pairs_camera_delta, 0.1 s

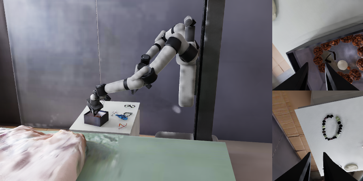R -18 14 2108, -27 89 37, -29 29 -91, 19. L -267 141 1886, -16 73 66, 62 60 -51, 25. Camera 833, 0 -94 -34

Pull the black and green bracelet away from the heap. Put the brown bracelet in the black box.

R: position x=+0 y=+0 z=+0 rotation rx=+0.0 ry=+0.1 rz=+0.0 grip=+1 | L: position x=+1 y=-8 z=-5 grip=-1
